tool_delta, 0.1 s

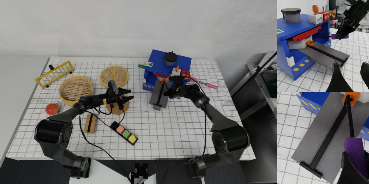R 210 747 485, -19 86 48, 97 9 22, 22. L -29 688 435, 91 20 35, 36 1 -93, 35. Camera 910, 2 84 55, 100 -2 0

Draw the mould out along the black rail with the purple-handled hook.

R501501501500500500478 L497502502497500503501
